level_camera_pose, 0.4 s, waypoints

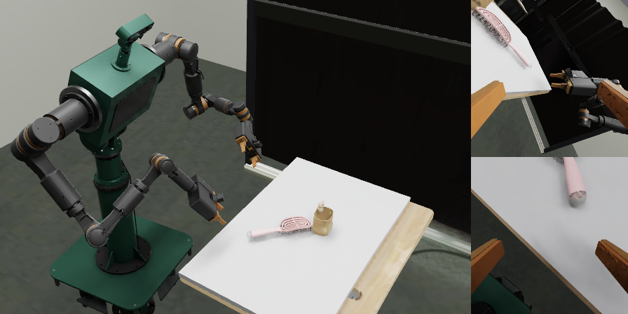R -50 1220 1434, 61 79 8, 14 -1 -99, 72. L 52 1174 1712, 2 0 -100, -52 -85 -1, 72. Base. Camera 1306, 0 56 83, 100 0 0
R488805609561579508514499401072 L513793678502500400448415499072 B500500500

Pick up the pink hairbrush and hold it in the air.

R488805609561579508514500401072 L513793678501500400448415500072 B518490511
